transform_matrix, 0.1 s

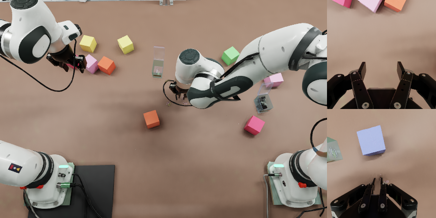R 347 -65 33, 1 1 -100, -35 -94 -1, 20. L 380 391 241, 0 0 -100, -12 -99 0, 63. Camera -95 17 1036, 35 1 -94, 0 -100 -1
right matrix: 0.936 -0.352 0.013 0.347 -0.352 -0.936 0.007 -0.065 0.010 -0.011 -1.000 0.033; gripper: 0.020
left matrix: 0.993 -0.115 -0.002 0.380 -0.115 -0.993 0.004 0.391 -0.003 -0.004 -1.000 0.241; gripper: 0.063

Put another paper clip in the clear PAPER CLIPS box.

right matrix: 0.940 -0.340 -0.001 0.338 -0.340 -0.940 -0.003 -0.075 0.000 0.003 -1.000 0.041
left matrix: 0.993 -0.116 -0.003 0.380 -0.116 -0.993 0.004 0.391 -0.003 -0.004 -1.000 0.241; gripper: 0.062
